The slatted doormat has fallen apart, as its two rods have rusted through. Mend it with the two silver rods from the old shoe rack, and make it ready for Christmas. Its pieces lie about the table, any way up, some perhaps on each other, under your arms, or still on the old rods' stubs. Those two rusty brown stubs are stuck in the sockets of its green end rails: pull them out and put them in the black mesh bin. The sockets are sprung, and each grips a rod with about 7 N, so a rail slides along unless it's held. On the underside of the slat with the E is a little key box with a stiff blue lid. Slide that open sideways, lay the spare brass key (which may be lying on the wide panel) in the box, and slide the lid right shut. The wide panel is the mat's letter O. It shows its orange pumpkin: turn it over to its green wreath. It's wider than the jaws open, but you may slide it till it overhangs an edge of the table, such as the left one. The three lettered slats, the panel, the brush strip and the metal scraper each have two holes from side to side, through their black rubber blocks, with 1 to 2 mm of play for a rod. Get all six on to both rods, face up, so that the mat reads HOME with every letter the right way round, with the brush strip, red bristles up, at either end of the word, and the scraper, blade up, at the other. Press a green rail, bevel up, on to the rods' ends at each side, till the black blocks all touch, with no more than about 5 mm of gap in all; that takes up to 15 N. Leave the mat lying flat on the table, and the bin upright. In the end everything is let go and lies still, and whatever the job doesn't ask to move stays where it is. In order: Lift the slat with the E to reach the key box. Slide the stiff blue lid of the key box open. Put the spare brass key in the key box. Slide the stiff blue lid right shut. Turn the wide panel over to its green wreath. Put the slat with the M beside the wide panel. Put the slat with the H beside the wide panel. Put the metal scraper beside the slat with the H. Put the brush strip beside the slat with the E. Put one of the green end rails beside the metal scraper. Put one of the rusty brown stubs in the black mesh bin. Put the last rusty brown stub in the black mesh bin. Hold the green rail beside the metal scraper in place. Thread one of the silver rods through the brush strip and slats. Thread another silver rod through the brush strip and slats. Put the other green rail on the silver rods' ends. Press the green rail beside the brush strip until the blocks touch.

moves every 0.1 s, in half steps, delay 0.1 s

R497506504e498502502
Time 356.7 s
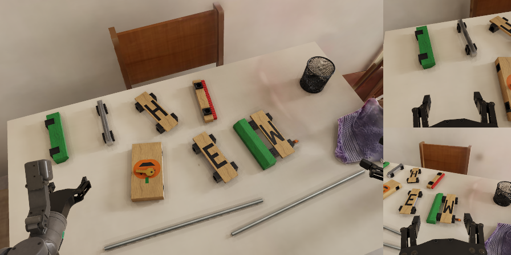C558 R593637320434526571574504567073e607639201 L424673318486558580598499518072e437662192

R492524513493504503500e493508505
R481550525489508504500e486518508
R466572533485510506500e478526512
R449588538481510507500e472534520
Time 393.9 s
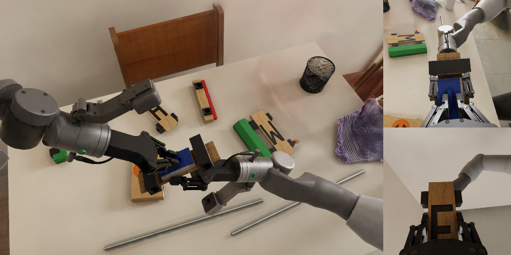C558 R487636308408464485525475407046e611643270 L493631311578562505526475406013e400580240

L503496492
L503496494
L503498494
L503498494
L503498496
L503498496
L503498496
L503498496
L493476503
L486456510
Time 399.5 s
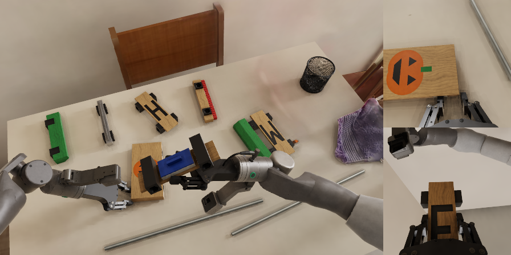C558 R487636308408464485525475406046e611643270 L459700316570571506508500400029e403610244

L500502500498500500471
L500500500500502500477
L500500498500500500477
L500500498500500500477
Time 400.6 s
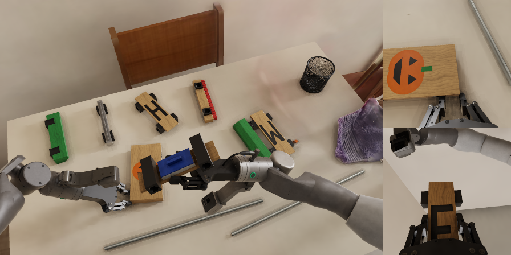C558 R487636308408464485525475406046e611643270 L457700315570571507510500400023e401610242

L453500480500488500490
L458500483500488502490
L464500484500488502490
L470500487500492500490
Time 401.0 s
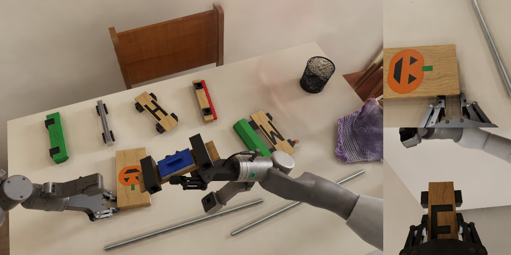C558 R487636308408464485525475406046e611643270 L449700310570571512518499402023e397608235

L481500495
L487500496500496500490
L485500495500494500490
L483500495500494500490
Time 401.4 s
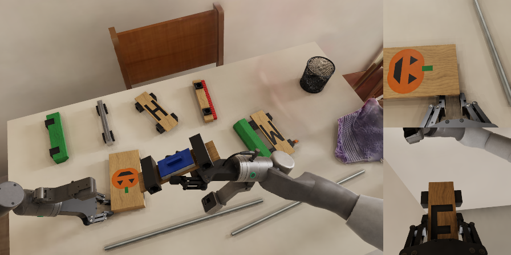C558 R487636308408464485525475406046e611643270 L445700308569571514520499402023e395608232

L485500495500494500490
L485500495500494500490
L483500495
L488500498502496502490
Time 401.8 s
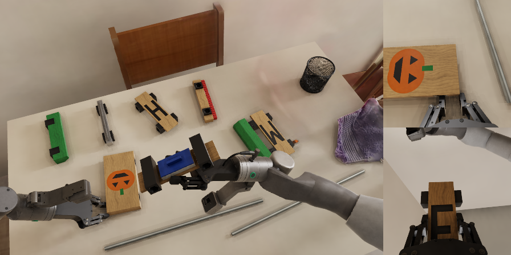C558 R487636308408464485525475406046e611643270 L443700307569571516523499403023e394607229

L494500501
L496500501
L496500501
L496500501
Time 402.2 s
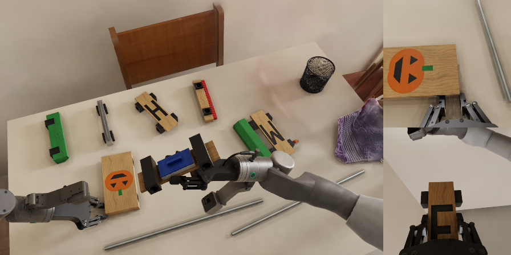C558 R487636308408464485525475406046e610643269 L442700306568571517524500403023e394607228

L495500503
L495500503
hold
hold
Re489520480
Re477538459
Re473540455
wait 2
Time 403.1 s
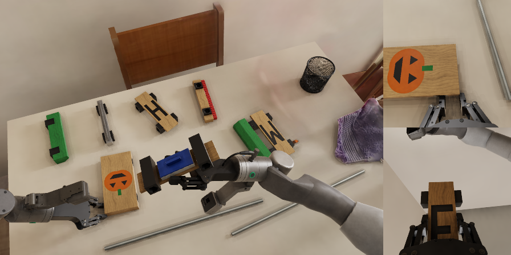C558 R487636308408463485526475407046e607648265 L442700307568571517524500403023e394607228

hold
hold
hold
hold
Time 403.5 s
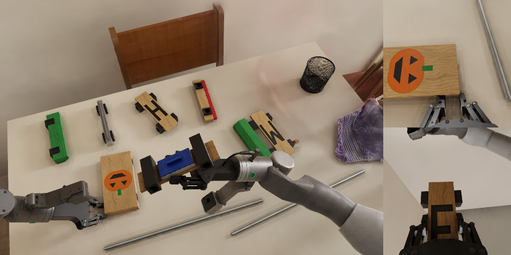C558 R487636309408464485525475406046e607649264 L442700307568571517524500403023e394607228

hold
hold
hold
hold
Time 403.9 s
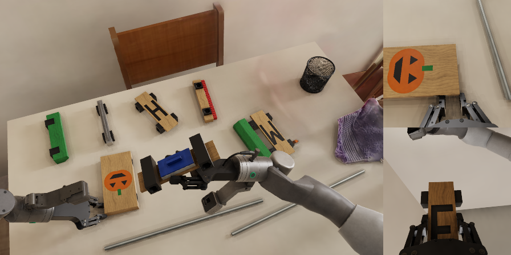C558 R487636309408464485525475406046e607649264 L442700307568571517524500403023e394607228

Re515482517
Re526462537
Re530452548
Re526448549
R502504502e525442553
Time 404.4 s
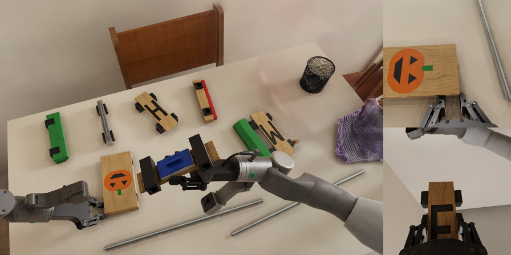C558 R487635308408463484526475407046e610643270 L442700307568571517524500403023e394607228

R505504505e524434559
R507506507e520428562
R507506509e515434553
R508508512
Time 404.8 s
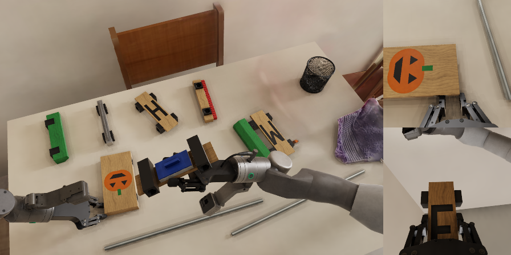C558 R486635307409463483527476407046e612635278 L442700307568571517524500403023e394607228

R510506512
R508504512
R505502507
R502506500
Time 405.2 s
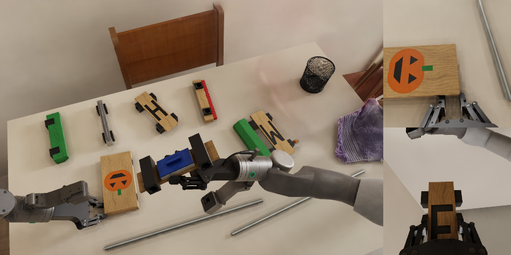C558 R487635308408463484526476406046e613631281 L442700307568571517524500403023e394607228

R500508498
R500504500
hold
hold
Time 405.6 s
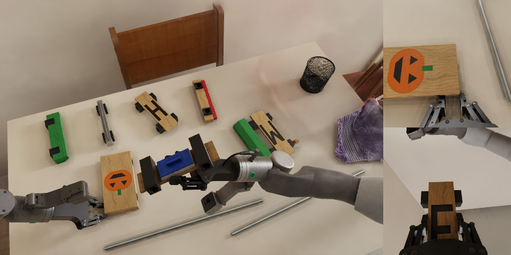C558 R487636308408464485525475406046e613630282 L442700307568571517524500403023e394607228

hold
R504500513494502501490
R506498523489504502490
R508500526489502504490
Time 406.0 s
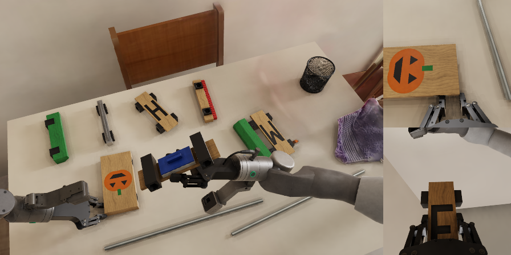C558 R488636310408463487524472407046e613630282 L442700307568571517524500403023e394607228

R508500526489502504490
R503500521491502503490
R503498519491502503490
R506498523491502505490
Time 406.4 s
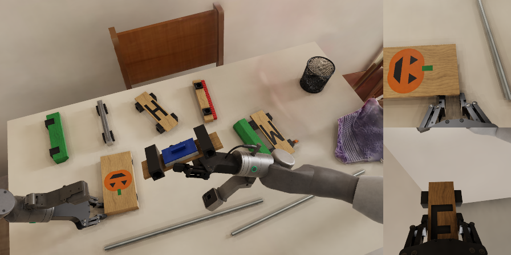C558 R489636315409460492523466409046e613631282 L442700307568571517525500403023e394607228

R507498528489504504490
R505498527489504504490
R506498525489502504490
R506498525489502504490
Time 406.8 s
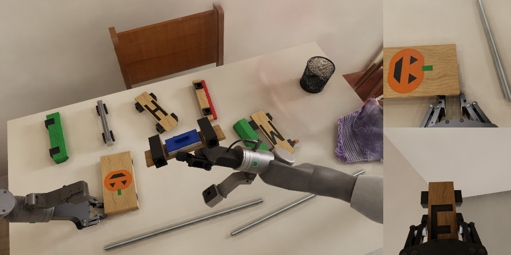C558 R491635321410457497522460411046e612632282 L442700307568571517525500403023e394607228

R504500515493502503490
R504500515491502505490
R506498521487504506490
R508498526485504506490
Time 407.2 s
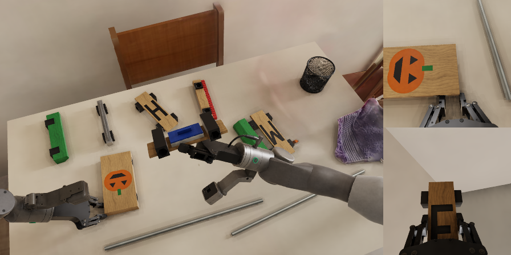C558 R492635326411454503521454414046e611633282 L442700307568571517525500403023e394607228

R508500526485504506490
R506500521489502504490
R509500520485504506490
R510498524478506508490
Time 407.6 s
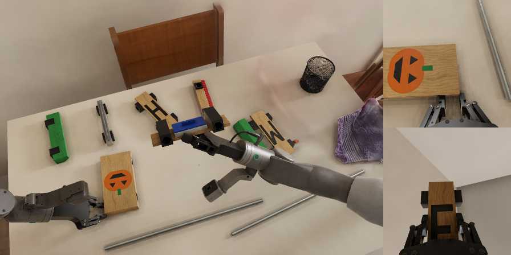C558 R494635331413452511520446419046e611634281 L442700307568571517525500403023e394607228

R510500522476504508490
R504498511487502504490
R508498510483504507490
R515498517470508511490
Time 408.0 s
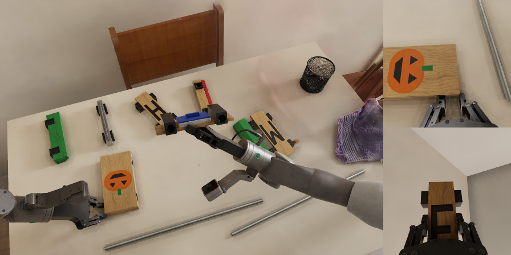C558 R496635336416450521520435426046e611635279 L442700307568571517525500403023e394607228

R509502508481506507490
R510500504483504507490
R516498513472508511490
R518500511465508512490
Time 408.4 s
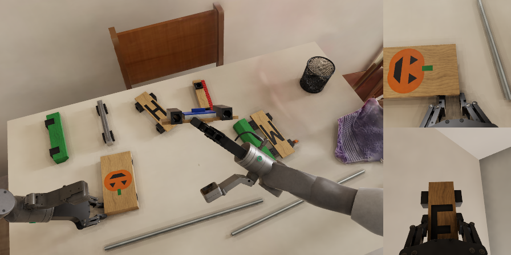C558 R499636340421450535520424438046e613635277 L442700307568571517525500403023e394607228

R516502511465508512490
R516500511467508513490
R516500511467508513490
R518500513465510512490
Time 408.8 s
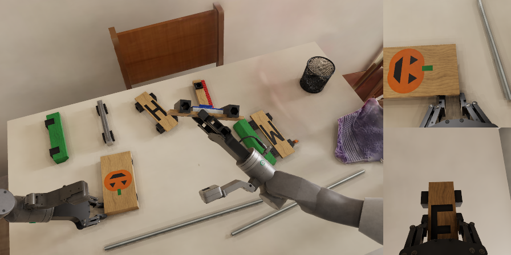C558 R502636343427454551523414455046e616635273 L442700307568571517525500403023e394607228

R518498513467510513490
R516496511467508513490
R516498511467508513490
R516496511467508513490
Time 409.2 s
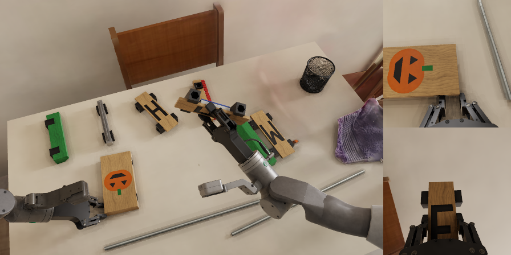C558 R507638348437465569529406480046e618635270 L442700307568571517525500403023e394607228

R516498513467508513490
R516496513469510513490
R516496513467510513490
R516494511467508513490
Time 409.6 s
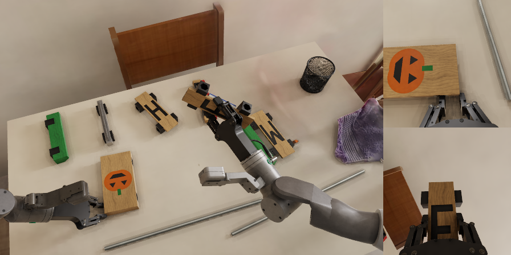C558 R511639352445480581537407502046e620634268 L442700307568571517525500403023e394607228

R518492513469508513490
R516494513469510513490
R516494513469510513490
R514492513469508513490
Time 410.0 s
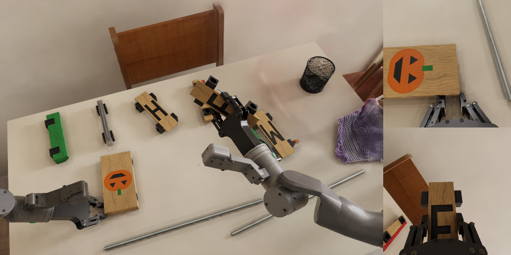C558 R515640355453498588545414522046e621634267 L442700307568571517525500403023e394607228

R516492515469510513490
R515490517469510513490
R515490517469510515490
R517486517469510515490
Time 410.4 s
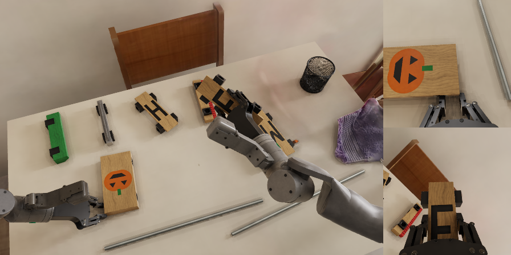C558 R519642358459518589555426540046e620635267 L442700307568571517525500403023e394607228

R515488517469510513490
R517486519471510513490
R517486519471510515490
R519490521469512513490
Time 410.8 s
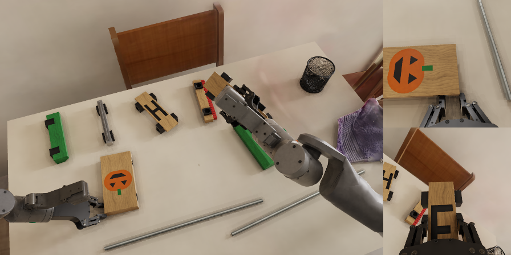C558 R522643361463537585564443552046e616638269 L442700307568571517525500403023e394607228

R519492521469512513490
R521490520471510513490e487492530
R528492517471510513490e520452540
R526488517485508506490
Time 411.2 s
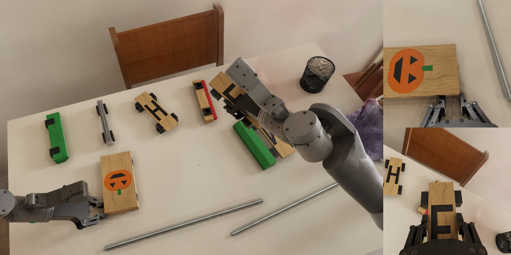C558 R526644363464555576572465560046e611640273 L442700307568571517525500403023e394607228

R526492513489508504490
R522504502481508507490
R533500508481508505490e526454513
R521496508491504503490e523462508
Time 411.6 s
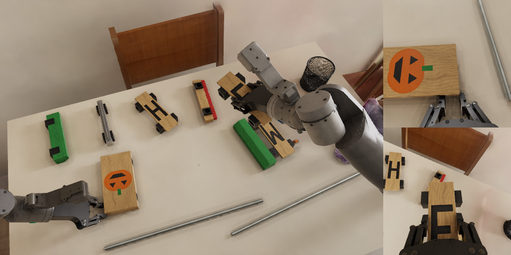C558 R531644364465563569576477560046e615632277 L442700307568571517525500403023e394607228

R519498505493506503490
R519504497489504504490
R520500501491504505490e524464500
R520502501491504503490e528452501
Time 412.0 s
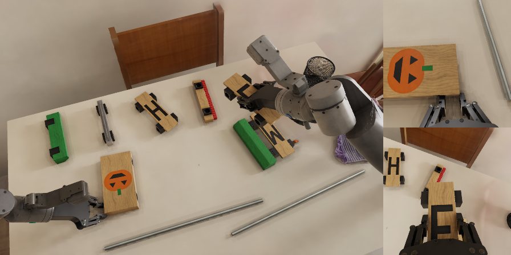C558 R534645364464568564578484560046e618628278 L442700307568571517525500403023e394607228

R524502504492506501490
R516502501493504503490
R514498500496502501490e518462499
R512500500494504501490e522454500
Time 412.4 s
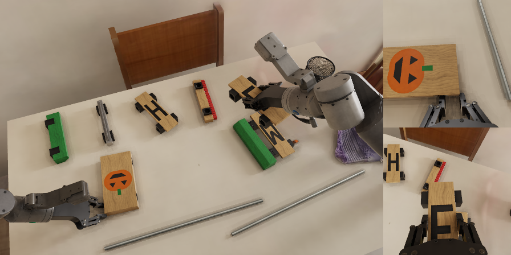C558 R537645363464571561580490559046e622621278 L442700307568571517525500403023e394607228

R516500503496504501490
R512500502496502501490
R512502502496502501490
R510498502496502501490e514464498
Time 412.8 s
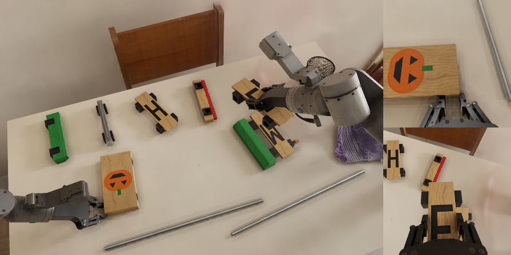C558 R539646362464573558581493558046e625615277 L442700307568571517525500403023e394607228

R510500502496502501490e516458499
R513498504498504500490
R510500502496502501490
R510500500496502501490
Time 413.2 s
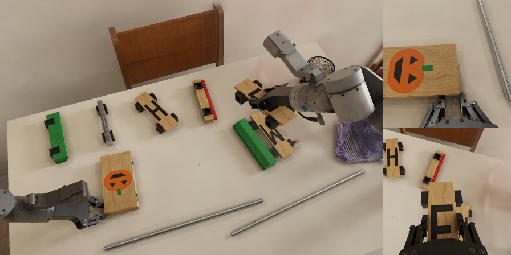C558 R541646362464575556582496558046e627610277 L442700307568571517525500403023e394607228

R510500500495502503490e509476495
R510500502497502504490e509474495
R514500502498504500490
R506500501
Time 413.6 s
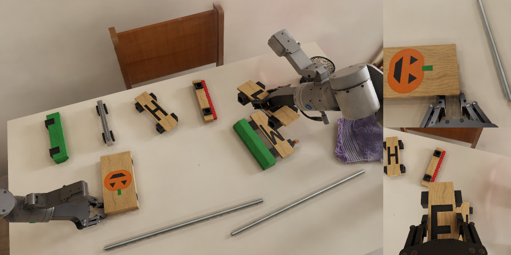C558 R543647362463576553582500557046e629607276 L442700307568571517525500403023e394607228

hold
hold
hold
R486490498502502502490
R473480491504506503490
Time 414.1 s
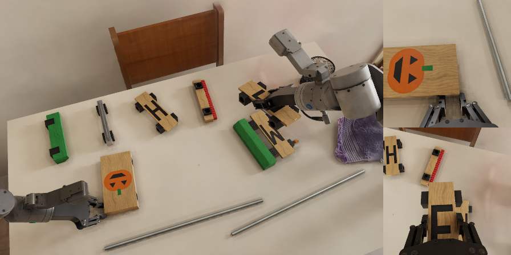C558 R543647362464576554583500556046e628607277 L442700307568571517525500403023e394607228

R454468484507506505490
R445462480511508506490
R448466481509506506490
R454472482507504505490e482504523
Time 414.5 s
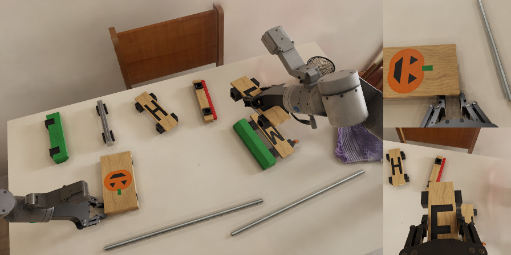C558 R536641359466573560587499550046e626610280 L442700307568571517525500403023e394607228

R475482492506502503490e491496515
R490492496
hold
hold
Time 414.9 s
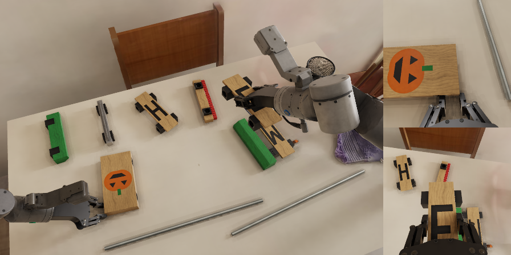C558 R531638358465570562587500549046e624610282 L442700307568571517525500403023e394607228

hold
R495506503500502500490e493506505
R486526512500504500490e482522513
R470554521500508502490e466544521
R454586520498510502490e451562524
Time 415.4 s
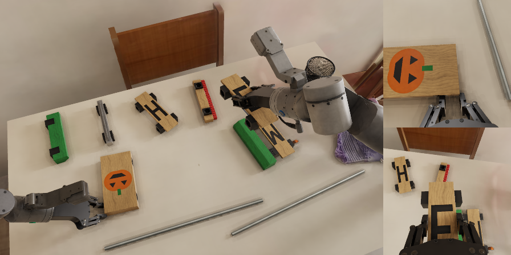C558 R529641360467570564589499546046e621614284 L442700307568571517525500403023e394607228

R435612513496510501490e435578523
R419628500496510501490e422590517
R404638481498508502490e410596505
R389636459500506500490e402596493
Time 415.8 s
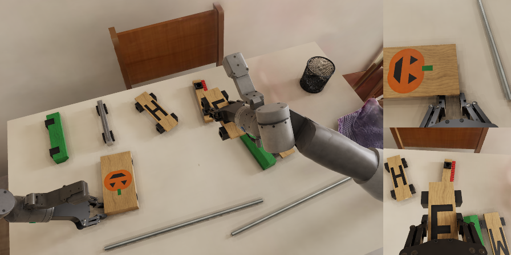C558 R516662363472569567592500539046e607629287 L442700307568571517525500403023e394607228

R381626437500506500490e396592480
R374606419504502503490e396584470
R376584410506500503490e401572461
R384560407505498505490e410558456
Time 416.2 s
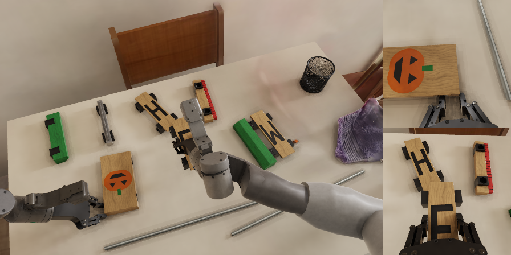C558 R492684352475565572594498535046e587647284 L442700307568571517525500403023e394607228

R399536416505496505490e424544458
R426522433505498505490e443530466
R455512458e467516478
R483508481e487506492
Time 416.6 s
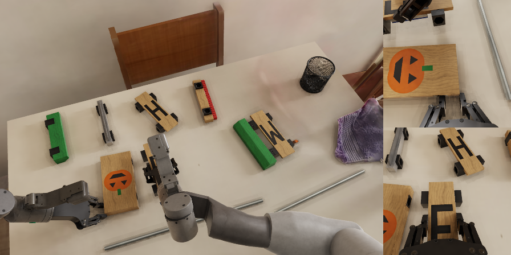C558 R474691337471561574593500536046e573655277 L442700307568571517525500403023e394607228

R497502495
hold
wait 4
R500504500
R500508500
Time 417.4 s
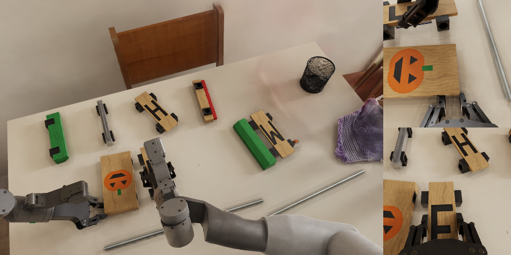C558 R473691336471561574593500536046e572656276 L442700307568571517525500403023e394607228

R500510500
R500510500
R500510500e498512475
R500508500e497516471
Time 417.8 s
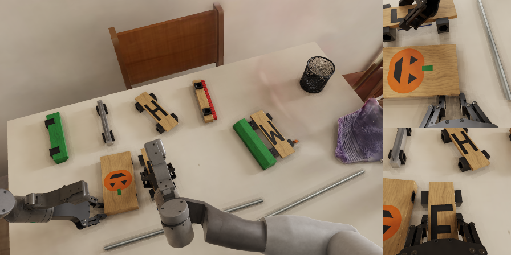C558 R473693336471560575593500536046e572656275 L442700307568571517525500403023e394607228

R501512496
R500510500
R500508502
R500508500
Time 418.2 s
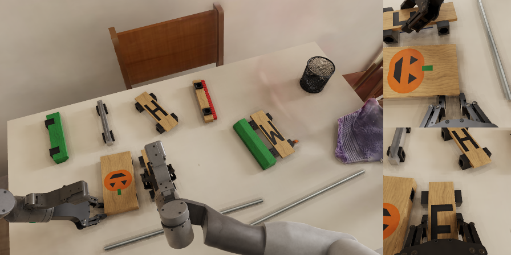C558 R473695336471561574593500536046e571658271 L442700307568571517525500403023e394607228

R500508500e497510479
R498510498e496512475
R500510498
R502508498
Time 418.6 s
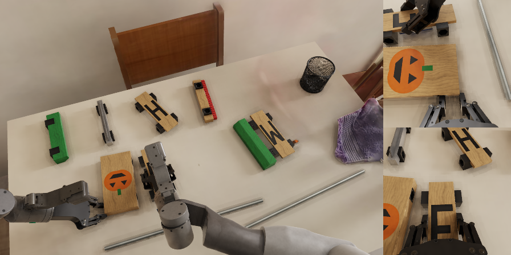C558 R473696336471560575593500536046e570659269 L442700307568571517525500403023e394607228

R502506498
R502506498
R500506498
R500506498
R502506498
R502504498
R500504498
R500504498500500500521
R502504498500500500521
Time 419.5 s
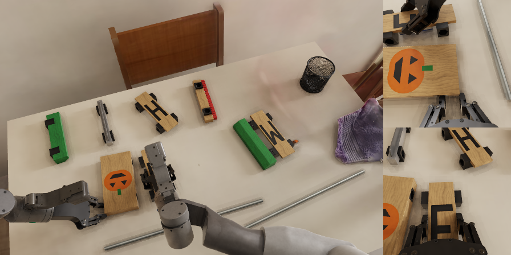C558 R473696336471560575593500536047e570659269 L442700307568571517525500403023e394607228

R502504498500500500517
R498496502
R498496502
R498496502
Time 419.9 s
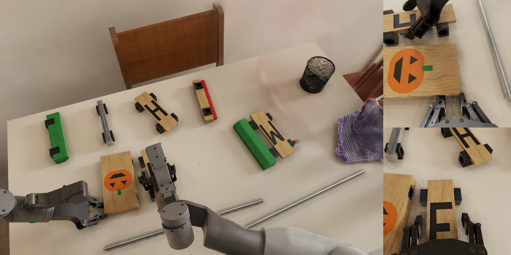C558 R473697336471560574593500536065e571659268 L442700307568571517525500403023e394606228

hold
R504478489 L503484496
R508458475 L503468492
R509450469 L505454493
R511450471 L507450493
R509470483e498514463 L509464497
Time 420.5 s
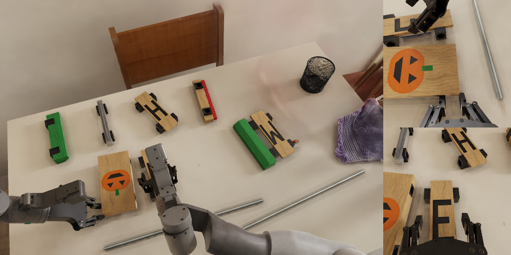C558 R475689331471560575593500536065e572660267 L441694305568572517525499403023e392604225

R503490494e493514460 L508478499
R503504496 L506486499
L504486499
L504484499
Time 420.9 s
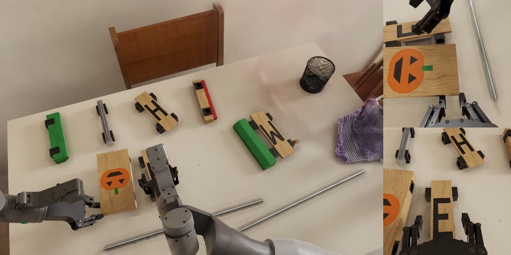C558 R475687330471560574593500536065e571662262 L442691304568572517525500403023e392602223

Re492508474 L504484501
Re489510470 L506486501
R499504496 L506486499
L506484499
